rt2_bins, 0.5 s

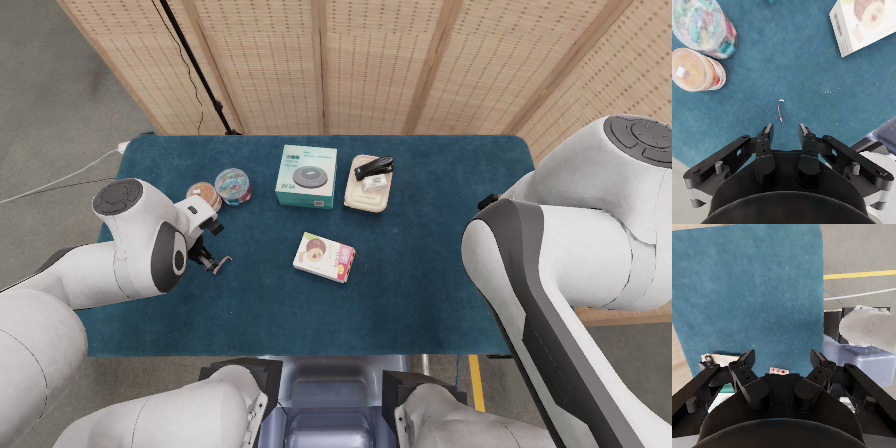R 332 -251 319, 0 0 -100, -100 2 0, 85. L 316 337 141, -1 1 -100, -61 -79 0, 40. Camera 147 7 854, 37 2 -93, 8 -100 1

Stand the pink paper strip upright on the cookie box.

0 128 128 128 128 128 128 0 127 131 108 128 127 150 135
